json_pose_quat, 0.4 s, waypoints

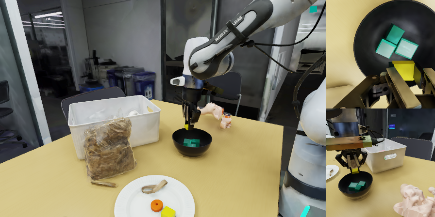R 399 -74 121, 2 3 -100, -68 73 1, 31. Camera 180 581 451, 43 -83 -35, -89 -46 0
{"arm": {"position": [0.399, -0.074, 0.121], "rotation": [0.012, -0.366, 0.931, 0.009], "gripper": 0.031}}

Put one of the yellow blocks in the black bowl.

{"arm": {"position": [0.405, -0.095, 0.072], "rotation": [-0.001, -0.343, 0.940, -0.003], "gripper": 0.000}}
